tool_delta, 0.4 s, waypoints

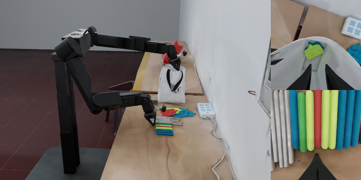R 113 798 1563, 27 96 -3, -12 0 -99, 0. L 314 563 2007, 36 93 7, 22 -1 -98, 26. Camera 821, 0 34 94, 100 0 0

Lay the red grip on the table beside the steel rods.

R511500510500499501500 L530504421500513502501
